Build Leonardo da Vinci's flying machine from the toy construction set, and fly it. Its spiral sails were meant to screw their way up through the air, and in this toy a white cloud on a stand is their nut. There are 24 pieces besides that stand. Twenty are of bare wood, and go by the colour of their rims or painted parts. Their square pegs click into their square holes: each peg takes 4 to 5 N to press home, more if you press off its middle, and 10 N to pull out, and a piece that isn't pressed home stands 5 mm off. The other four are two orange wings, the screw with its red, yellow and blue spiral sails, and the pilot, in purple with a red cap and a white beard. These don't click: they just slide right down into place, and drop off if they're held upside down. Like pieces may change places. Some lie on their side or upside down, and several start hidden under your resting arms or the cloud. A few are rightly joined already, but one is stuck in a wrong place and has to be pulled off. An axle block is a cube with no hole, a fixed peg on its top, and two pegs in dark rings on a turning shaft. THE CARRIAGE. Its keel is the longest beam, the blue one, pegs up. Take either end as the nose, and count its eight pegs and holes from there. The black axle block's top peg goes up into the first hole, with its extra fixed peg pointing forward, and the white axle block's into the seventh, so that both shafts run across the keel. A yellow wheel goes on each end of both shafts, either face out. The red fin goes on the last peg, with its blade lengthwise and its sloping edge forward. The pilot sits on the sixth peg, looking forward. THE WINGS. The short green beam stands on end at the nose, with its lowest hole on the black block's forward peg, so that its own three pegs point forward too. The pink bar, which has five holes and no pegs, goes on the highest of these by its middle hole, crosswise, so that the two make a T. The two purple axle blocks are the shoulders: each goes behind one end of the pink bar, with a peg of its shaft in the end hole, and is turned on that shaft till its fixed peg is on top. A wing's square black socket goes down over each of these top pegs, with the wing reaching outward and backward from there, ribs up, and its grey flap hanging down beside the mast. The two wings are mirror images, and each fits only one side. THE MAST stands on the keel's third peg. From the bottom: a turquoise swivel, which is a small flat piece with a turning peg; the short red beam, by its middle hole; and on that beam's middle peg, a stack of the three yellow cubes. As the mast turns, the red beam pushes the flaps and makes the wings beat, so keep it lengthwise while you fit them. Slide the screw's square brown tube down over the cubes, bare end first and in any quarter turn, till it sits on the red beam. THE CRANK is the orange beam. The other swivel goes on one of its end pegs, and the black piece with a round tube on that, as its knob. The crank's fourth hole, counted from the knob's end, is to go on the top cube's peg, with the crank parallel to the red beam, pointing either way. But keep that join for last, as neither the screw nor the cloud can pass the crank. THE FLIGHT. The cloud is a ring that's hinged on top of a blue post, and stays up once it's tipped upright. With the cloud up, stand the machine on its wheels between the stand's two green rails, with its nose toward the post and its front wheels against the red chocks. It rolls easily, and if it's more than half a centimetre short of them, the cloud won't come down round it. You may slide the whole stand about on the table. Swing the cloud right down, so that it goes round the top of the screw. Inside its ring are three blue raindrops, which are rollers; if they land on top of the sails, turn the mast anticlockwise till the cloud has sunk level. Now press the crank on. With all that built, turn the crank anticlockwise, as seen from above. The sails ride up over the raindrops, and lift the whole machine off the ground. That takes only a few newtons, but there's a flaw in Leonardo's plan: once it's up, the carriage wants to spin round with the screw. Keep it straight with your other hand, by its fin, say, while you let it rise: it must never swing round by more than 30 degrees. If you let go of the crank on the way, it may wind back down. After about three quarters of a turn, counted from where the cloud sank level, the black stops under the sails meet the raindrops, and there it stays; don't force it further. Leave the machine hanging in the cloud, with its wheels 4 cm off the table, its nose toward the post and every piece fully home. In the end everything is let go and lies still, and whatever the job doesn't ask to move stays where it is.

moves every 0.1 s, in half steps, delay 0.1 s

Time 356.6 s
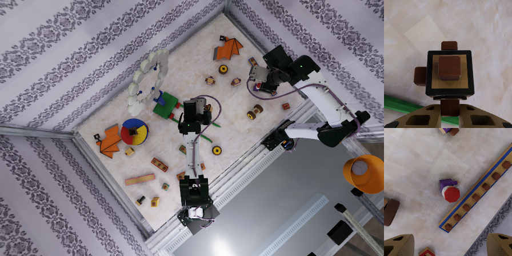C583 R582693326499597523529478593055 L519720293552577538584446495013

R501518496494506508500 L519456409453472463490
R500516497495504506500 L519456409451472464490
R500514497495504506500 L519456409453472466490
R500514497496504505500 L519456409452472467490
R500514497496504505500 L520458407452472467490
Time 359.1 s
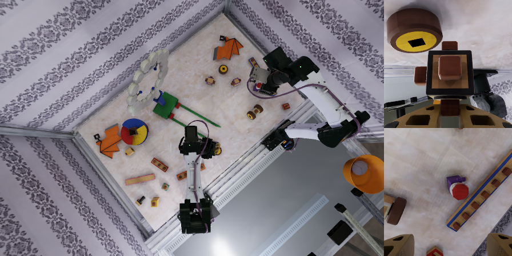C583 R583695324499598519532482593055 L531717249575566503512481597013

R495498506 L512488458485496487490
R495500506 L511488465489498488490
R495500506 L511488465490498487490
R495500506 L510486466490498487490
R494500508 L510484466489498488490
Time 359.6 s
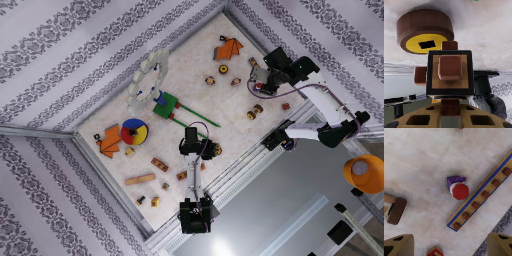C583 R583695324499598519532482593055 L531718248576565503511483598013

R494500508 L510482466489498488490
R495500506 L511482465489500488490
R495500506 L511482465491500489490
R496500507 L511482465491500489490
R496498507 L510482466491498489490
R496498507 L510482466489498488490
R495498506 L508482465489498488490
R495498506 L508482465491500489490
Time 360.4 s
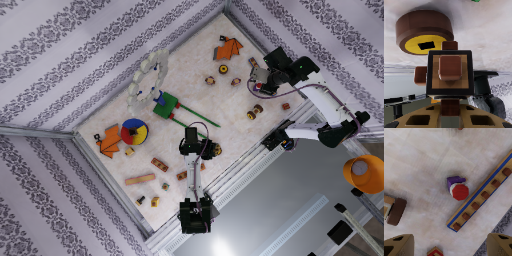C583 R583695325499598519532482593055 L531718248576565503510483598013

R495498506 L511482465491500489490
R495498506 L511482465489500488490
R495498506 L510482464489500488490
R495498506 L508482465491500489490
R496500505 L511482465491500489490
L511482465491500489490
L510482464489500488490
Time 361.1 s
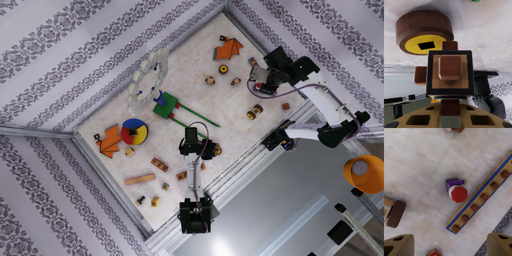C583 R583695325498598520532482593055 L531718248576565503510483598013

L508482465489500488490
L508482465489500488490
L511482465489500488490
L511482465489500488490
L511482465489500488490
L511482465491500489490
L511482465489500488490
L509482468491500489490
L506480471492500491490
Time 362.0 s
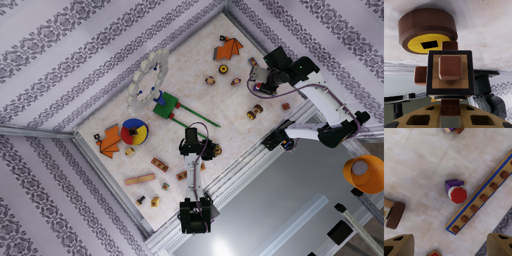C583 R583695325497598521532481593055 L531718247577564503510484598013

L511476462487500487490
L516470456483500483490
L514472455482500485490
L512474458485500487490
L507482467488500493490
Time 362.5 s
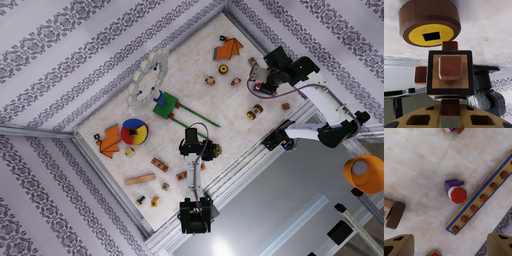C583 R583695325497598521532481593055 L532717246579561501509485598013

L503486471493500496490
L501490477496500499490
L500492479497500500490
L500492479
L500490479
L500490479
L501490477
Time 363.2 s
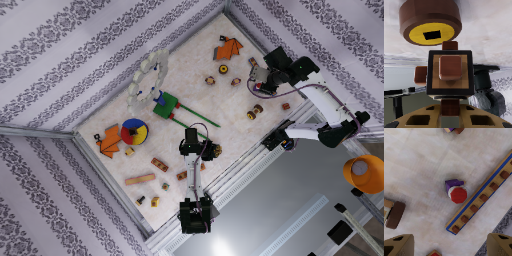C583 R583695325497598521532481593055 L532717246579561502509485598013

L500490479
L498490477
L498490477
L501490477
L501490477
L501490477
L498490477
L498490477
L498490480
L500492482
L500492482
L500492484
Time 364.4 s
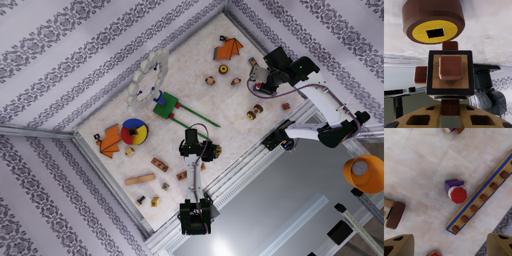C583 R583695325497598521532481593055 L532717245579561502509485598013

L500494484
L500496484
L500496484
L499496486
L499494486
L499494486
L499494486
L499494486
L499494486
L500496487
L499498489
L499500492
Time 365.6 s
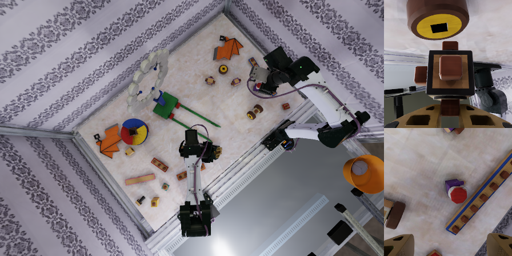C583 R583695325497598521532481593055 L532716244579561501509486599013

L500502494
L500502494
L498500496
hold
hold
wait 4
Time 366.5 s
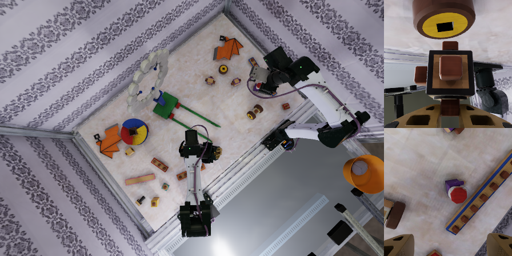C583 R583695325497598521532481593055 L532716243579561500509487599013

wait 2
L495504503
L491508508
L492514506
L496520505
L499524502
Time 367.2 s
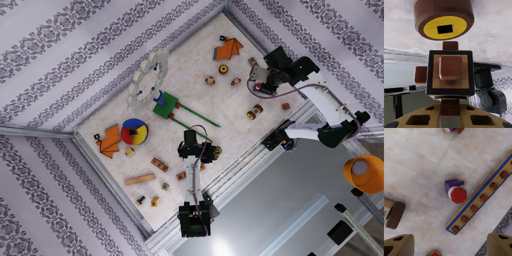C583 R583695325497598521532481593055 L531716244579561501509487599013

L500528500497502500490
L500530500
L500530503
L500532506
L500532506
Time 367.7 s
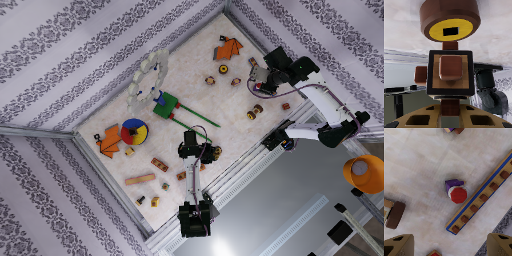C583 R583695325497598521532481593055 L531717242579561500509488599013

L501532508
L501534508
L499532507
L498530506
L496528502
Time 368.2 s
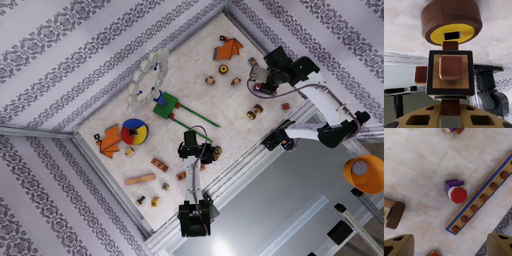C583 R583695325497598521532481593055 L531718242579561501509488599013

L493526499497502500490
L491522498
L493520496
L492518494497502500490
L492516491
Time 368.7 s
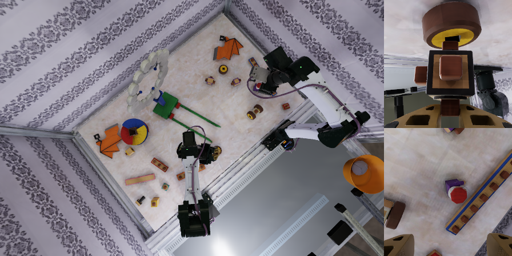C583 R583695325497598521532481593055 L530718242579561501509486599013

L492516491
L493516489496502502490
L496516492
L498514493
L500512494
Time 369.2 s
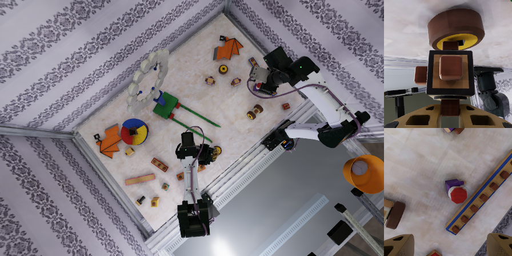C583 R583695325497598521532481593055 L529719241579561501509487599013

L500512494
L498512496
L498510496
L498510496
L500510497
L500510497
L500512497
L500510497
L500510497
L500512497
L500510497
L500510497
L500512497
L500512497
L500510497
L500512497
L500510497
L500510497
L500512497
L500510497
L500510497
L500510497
L500510497
L500510497
L500510497
L500510497
L500510497
L500510497
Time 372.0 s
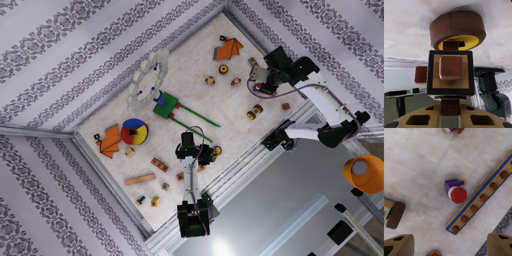C583 R583695325497598521532481593055 L529719241579562501510486599013

L501508498
L501508498
L501508498
L501508498
L500500497
L500492497
L509486505497504500490
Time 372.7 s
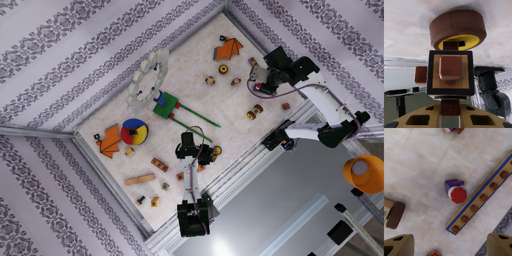C583 R583695325497598521532481593055 L529719241579561500509487599013

L517480514498508499490
L520480522500508497490
L521480525503508497490
L519480518505508497490
L514480514505506497490
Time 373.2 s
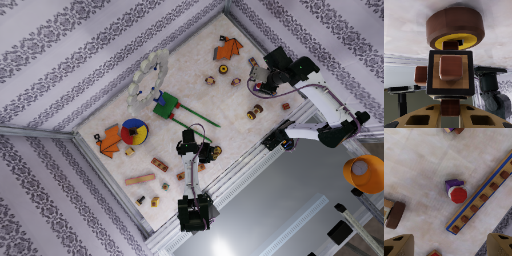C583 R583695325497598521532481593055 L530719242579561496512491599013

L512480510505504497490
L512480510505504497490
L512482510505504497490
L511482512507502498490
L511482512507502498490
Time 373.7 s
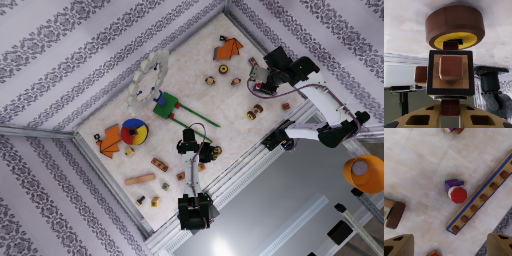C583 R583695325497598521532481593055 L530719242580560495513491599013

L513480513507502498490
L513480513507502498490
L511480512507502498490
L510480513507502498490
L510480513507502498490
L510480513507502498490
L510480513507502498490
L510480513507502498490
L509482511507502498490
L508488506
L505490504
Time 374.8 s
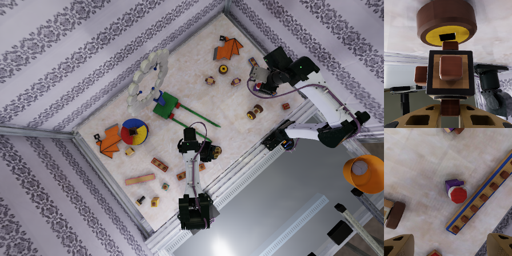C583 R583695325497598521532481593055 L531718244579561495514489598013

L503490503
L503490503
L503492503
L503490503
L503490503
L503492503
L503490503
L503490503
L503490503
L503490503
L503492503
L503492503
L503492503
L503492503
L503492503
L503492503
L503492503
L503492503
L500492503
L500494503
L500494503
L500494503
L500494503
L496504502500498500490
L494514500
L494516500
L494516500
L496520499
L497522500
L497526500
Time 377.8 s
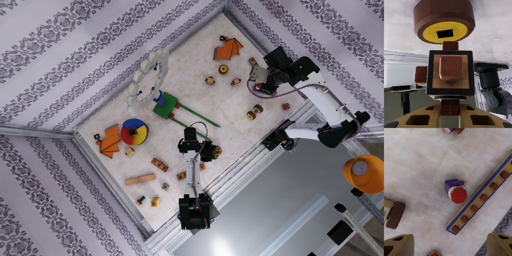C583 R583695325497598521532481593055 L532717244580560496514488598013

L496528499
L497528497
L497530495
L495530493494498498490
L494530492494498498490
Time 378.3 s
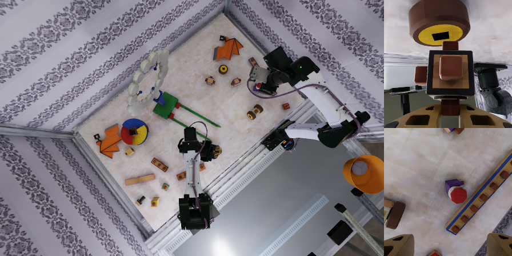C583 R583695325497598521532481593055 L532718245580560497514487598013

L492528488493498499490
L490528484492498501490
L490526481492498501490
L485524480492498501490
L483522480494498500490
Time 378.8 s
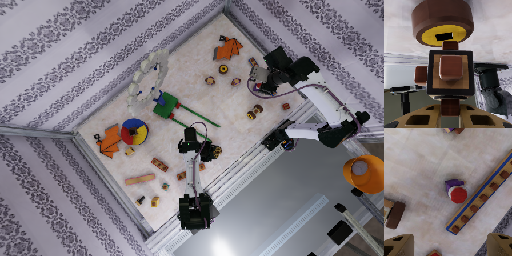C583 R583695325497598521532481593055 L532718244580560496514488598013

L481520482
L483518480
L483514480496500502490
L485514480
L487514481
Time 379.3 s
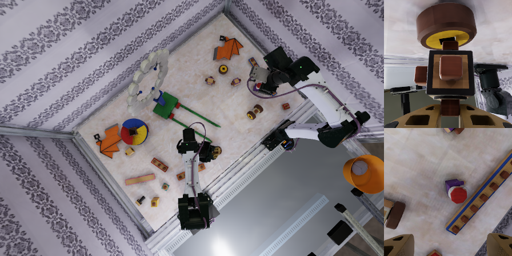C583 R583695325497598521532481593055 L530718243580560496514487598013

L487514481
L489514483
L489514483
L487514484
L489514483
L489514483
L487514484
L487514484
L487514484
L487514484
L487514484
L490512487
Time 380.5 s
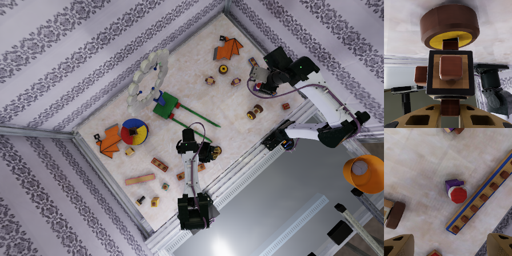C583 R583695325497598521532481593055 L530719243580559496514488598013

L495510491
L496510492
L496510492
L496510492
L496510492
L496510492
L496510492
L498510493
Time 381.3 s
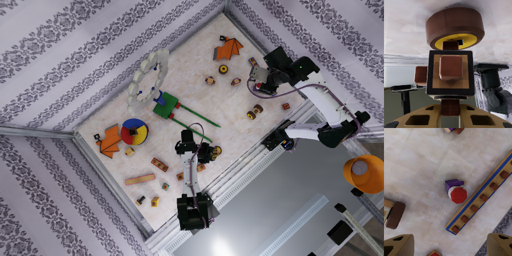C583 R583695325497598521532481593055 L529719242581559496513488598013

L497510495
L495510496
L495510496
L495502496
L495494496
L506486500500498516490
L513480506502494525490
L517482511506490531490
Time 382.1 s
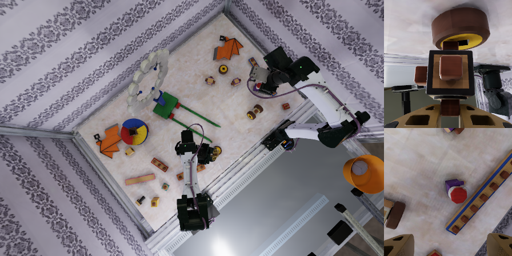C583 R583695325497598521532481593055 L529719241579561496513490599013

L520486522507488529490
L514498527508486525490
L510502532508484525490
L511502533509484526490
L510496532510488519490
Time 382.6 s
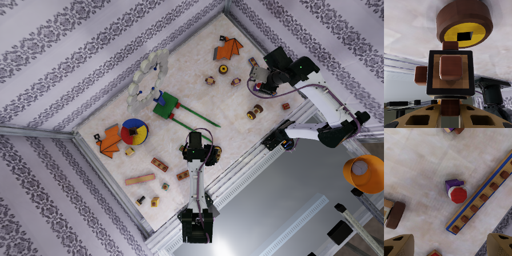C583 R583695325497598521532481593055 L532718240567574499510492599013

L507492532511490512490
L504492529510492506490
L504492527512494502490
L507490526512496502490
L508490525513496500490
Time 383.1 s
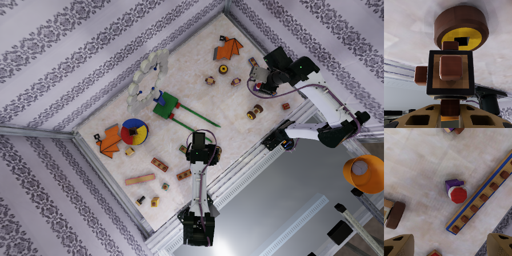C583 R583695325497598521532481593055 L532718241563577500508493599013

L508488525513498500490
L508488525513498500490
L508488525511498499490
L508488525511498499490
L508488525511498499490
L508486525513498500490
L508488525513498500490
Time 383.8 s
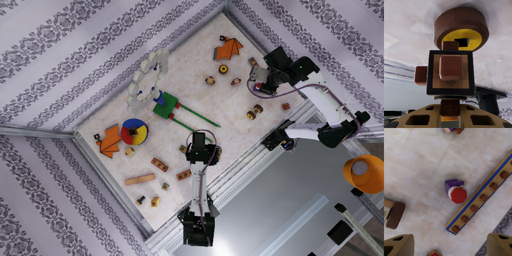C583 R583695325497598521532481593055 L532718241563577501508493599013

L508488522511498499490
L506488521510498501490
L507488519510498501490
L507488519510500501490
L506488518510500501490
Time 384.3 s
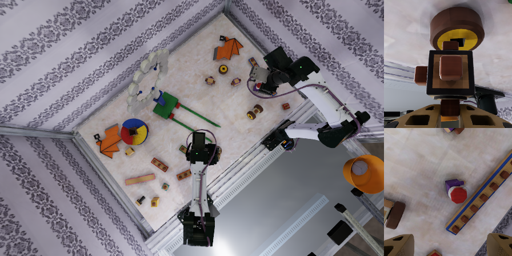C583 R583695325497598521532481593055 L532718242563577502507492599013

L506488518510500501490
L506488518510500501490
L506488518510500501490
L506488518510500501490
L506488518508500499490
L506490515506498500490
L503492513
L501492511
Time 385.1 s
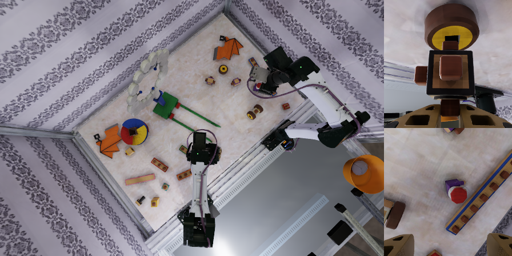C583 R583695325497598521532481593055 L532718243563577503507490599013

L501492511
L501492511
L501492511
L502492510
L501492511
L502492510
L502492510
L501492508
L501492508
L501492508
L501492508
L501492508
L501494508
L500496506
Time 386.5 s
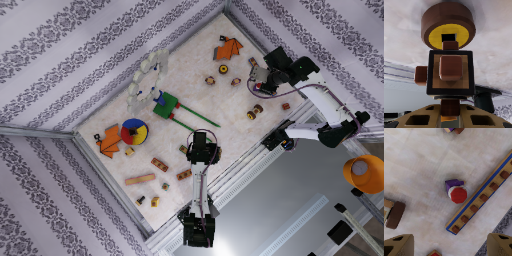C583 R583695325497598521532481593055 L533717244563577504506489599013

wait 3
L497506503
L495514506
L496518505
L496524499
L495526496
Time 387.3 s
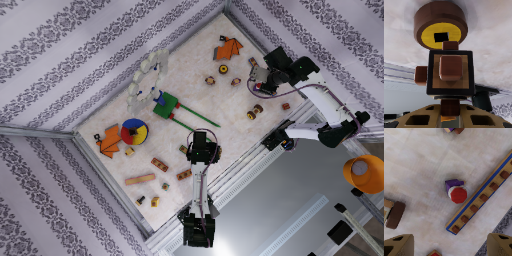C583 R583695325497598521532481593055 L533717245563577506506486599013

L496530492494500500490
L496534489492500501490
L496536486490500499490
L496538483489500501490
L497540482489500501490
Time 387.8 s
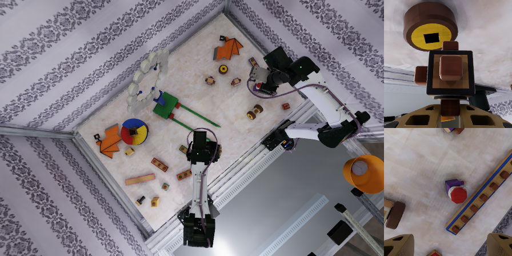C583 R583695325497598521532481593055 L533716246563577508506484598013

L498538480489500501490
L501536480489502501490
L501528480492500501490
L502524478492500501490
L504524477492500501490
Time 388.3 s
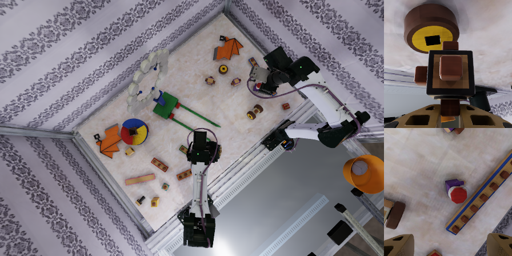C583 R583695325497598521532481593055 L533718246563577508507484598013

L504520477493500502490
L505520475493500502490
L504518477
L504516477
L502518478
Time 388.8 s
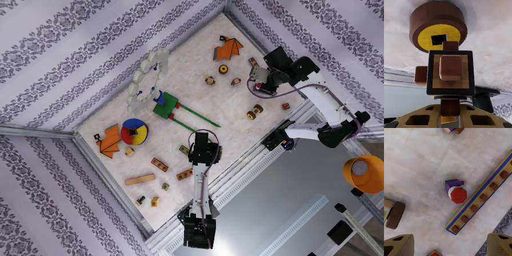C583 R583695325497598521532481593055 L534718244563577507507485599013

L501516480
L500516482
L499516483
L499518483
L499518483
L499518483
L499518483
L499518483
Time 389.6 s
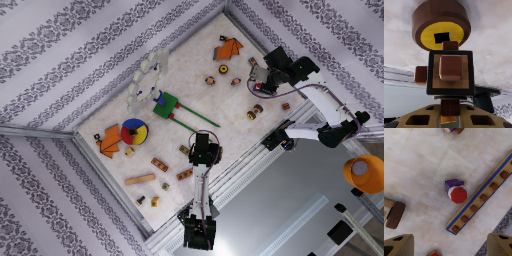C583 R583695325497598521532481593055 L534718244563577508507485599013

L499514486
L499508492
L499508492
L499508492
L498508493
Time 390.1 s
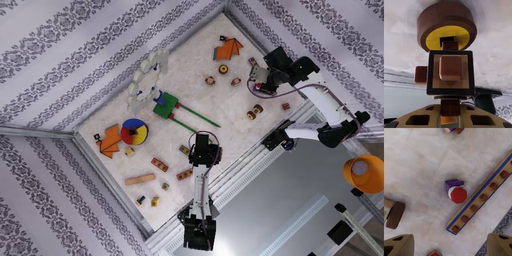C583 R583695325497598521532481593055 L534719243563577507507485599013

L498498493
L497492495
L491484498486502491490
L486478501474502481490
L486478507465504473490
L486490507460504467490
L496494492465506470490
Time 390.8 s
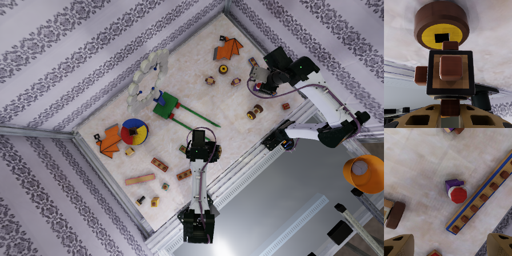C583 R583695325497598521532481593055 L532718246567574500506495600013

L499490486465508468490
L499484492464506465490
L498486496470504467490
L499488489477502475490
L504484483483500480490
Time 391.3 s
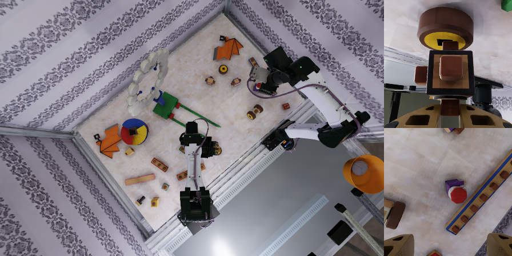C583 R583695325497598521532481593055 L531718246575565488509508599013

L506484490487500484490
L504486495490498487490
L503488497489498488490
L503488497489498488490
L503488497489498488490
L503488497489498488490
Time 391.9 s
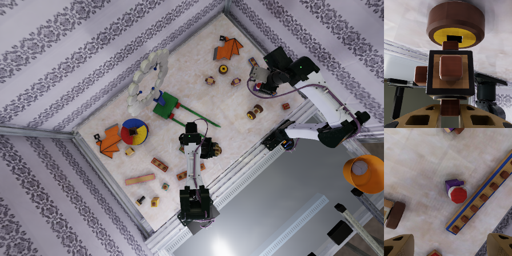C583 R583695325497598521532481593055 L531718245576563486510510599013

L501490498489498488490
L501490498491498489490
L501490498491498489490
L503490497489498488490
L501490498489498488490
L503490497489498488490
L501490498491498489490
L503492497489498488490
L503492497489498488490
L503492497489498488490
L503492497489498488490
L501492498489498488490
L500494497491498489490
L500494497492498494490
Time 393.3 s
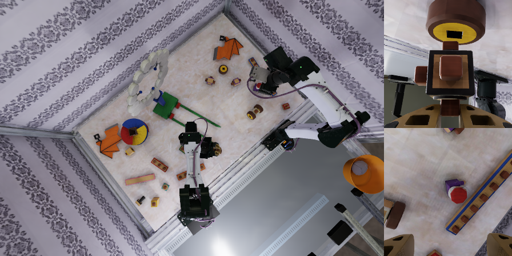C583 R583695325497598521532481593055 L531717245578561485511511599013

L501494496494498495490
L501496496494498495490
L501496496495498496490
L500496497495498496490
L498496496494498498490
